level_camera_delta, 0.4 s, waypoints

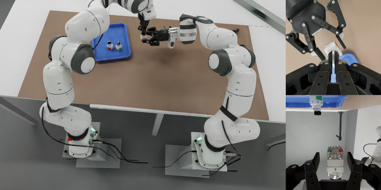R 18 954 865, -99 0 -16, 16 0 -99, 60. L 23 897 861, 0 100 0, -41 0 -91, 6. Camera 1114, 2 90 43, 100 -2 0

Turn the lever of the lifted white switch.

R504500500500499500501 L496499502501499501494
